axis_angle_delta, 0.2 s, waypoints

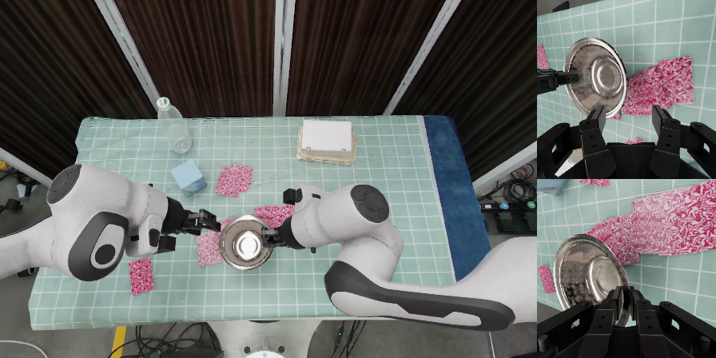R 383 27 108, -7 49 -87, 8 -87 -49, 9. L 388 181 152, 7 -50 -86, -12 85 -51, 52. Camera 214 13 892, 39 5 -92, 12 -99 0

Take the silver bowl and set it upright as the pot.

right position: -2.2 -0.9 -0.5; rotation: 0.46 -0.66 -0.59 0.4; gripper: 0.0
left position: 2.9 1.3 1.3; rotation: 0.71 0.28 0.64 7.7; gripper: 6.0
